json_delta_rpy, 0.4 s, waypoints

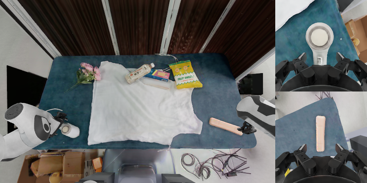R 377 -548 148, 0 0 -100, -95 32 -1, 85. L 348 456 72, 0 0 -100, -90 44 0, 85. Camera 212 -28 878, 42 3 -91, 2 -100 -3

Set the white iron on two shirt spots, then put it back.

{"right": {"position": {"x": -0.2, "y": -0.2, "z": 0.0}}, "left": {"position": {"x": 1.0, "y": -2.6, "z": -5.3}, "rotation": {"roll": -0.3, "pitch": 0.0, "yaw": 0.3}}}
